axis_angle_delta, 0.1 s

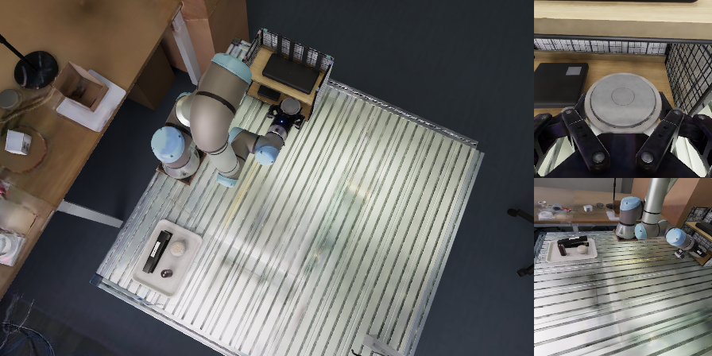R 309 403 60, -6 91 -41, 100 6 0, 82. Camera 504 -239 1419, -11 23 -97, 90 44 0

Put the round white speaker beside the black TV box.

position: -0.4 4.5 -0.4; rotation: 0.30 0.87 0.39 0.3; gripper: 4.1
